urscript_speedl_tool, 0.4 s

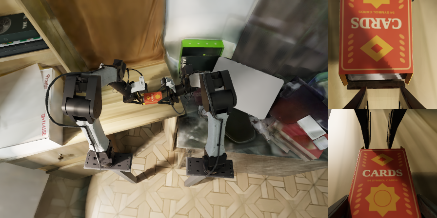R -13 802 484, -91 41 -11, -10 4 99, 63. L -116 807 469, 54 84 -4, 10 -11 -99, 31. Camera 848, 1 89 46, 100 -1 0

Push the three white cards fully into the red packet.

speedl(in_tool([0.000, 0.000, 0.000, 0.00, 0.00, 0.00]), a=5) # right
rq_move(151) # right
speedl(in_tool([0.017, -0.003, -0.180, 0.02, -0.41, 0.02]), a=5) # left
rq_move(120) # left
